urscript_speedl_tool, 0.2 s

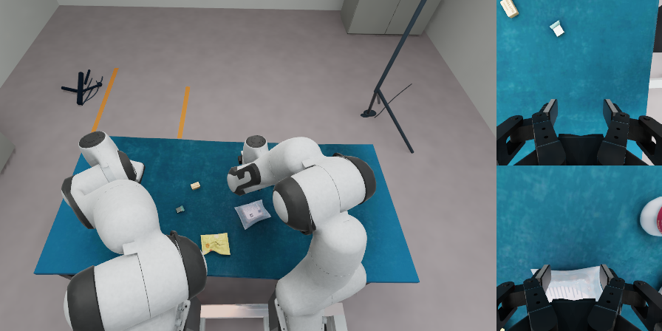R 43 1063 585, -1 100 -2, 97 1 24, 60. L -405 913 468, 0 100 -1, -3 -1 -100, 55. Camera 1154, 2 83 56, 100 -3 0

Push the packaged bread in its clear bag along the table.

speedl(in_tool([-0.008, -0.018, 0.042, 0.00, -0.01, 0.01]), a=5) # right
rq_move(74) # right
speedl(in_tool([0.000, 0.000, 0.000, 0.00, 0.00, 0.00]), a=5) # left
rq_move(90) # left
